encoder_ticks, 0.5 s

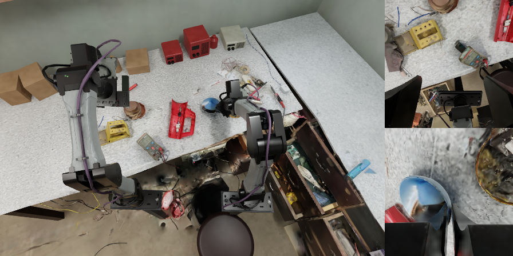R joints 9 108 66 -13 -3 54, 430 -125 30, 54 13 -83, -56 -68 -48, 6. L joints 11 85 109 -86 5 10, 277 272 299, 47 0 -88, 0 -100 0, 87. Camera -132 -20 913, 46 2 -89, 2 -100 -1
2152,3280,2793,1896,2016,2666,6,2173,3015,3292,1066,2108,2158,87

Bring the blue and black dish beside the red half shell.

2150,3306,2792,1919,1995,2657,0,2173,3015,3292,1066,2108,2158,87
